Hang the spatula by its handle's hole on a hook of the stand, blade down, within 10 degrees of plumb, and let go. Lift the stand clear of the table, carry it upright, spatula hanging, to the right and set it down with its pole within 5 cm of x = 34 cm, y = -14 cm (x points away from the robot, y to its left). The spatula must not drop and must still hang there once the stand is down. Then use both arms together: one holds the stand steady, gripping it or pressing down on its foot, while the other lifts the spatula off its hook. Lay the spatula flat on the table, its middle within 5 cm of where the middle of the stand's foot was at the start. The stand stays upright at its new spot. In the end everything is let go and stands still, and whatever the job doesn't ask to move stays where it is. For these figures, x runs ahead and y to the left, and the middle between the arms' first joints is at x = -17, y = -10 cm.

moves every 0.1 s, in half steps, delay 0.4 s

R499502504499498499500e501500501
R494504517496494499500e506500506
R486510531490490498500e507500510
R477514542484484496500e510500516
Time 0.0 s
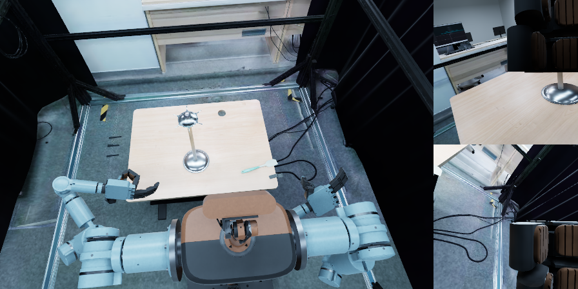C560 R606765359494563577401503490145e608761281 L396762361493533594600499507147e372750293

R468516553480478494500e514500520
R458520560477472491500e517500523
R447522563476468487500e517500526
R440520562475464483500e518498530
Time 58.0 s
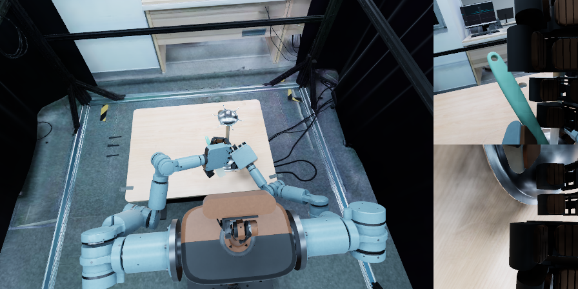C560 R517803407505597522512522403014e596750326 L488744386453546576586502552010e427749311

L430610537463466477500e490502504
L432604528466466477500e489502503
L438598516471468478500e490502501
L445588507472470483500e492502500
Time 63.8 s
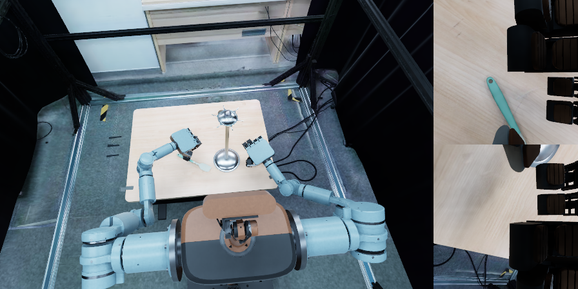C560 R535786405506597522512521403014e623750323 L454786408464593499544518588041e420750313

hold
hold
hold
hold
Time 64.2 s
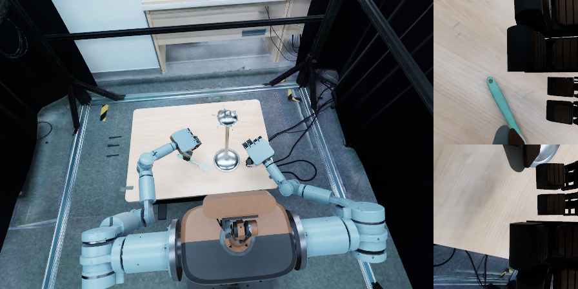C560 R535786405506597522512521403014e623750323 L454786408464593499544518588041e420750313

hold
hold
hold
hold
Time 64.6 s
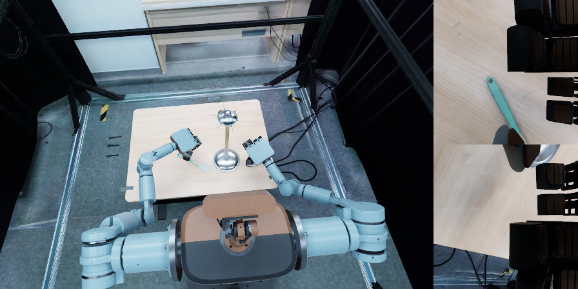C560 R535786405506597522512521403014e623750323 L454786408464593499544518588041e420750313

done
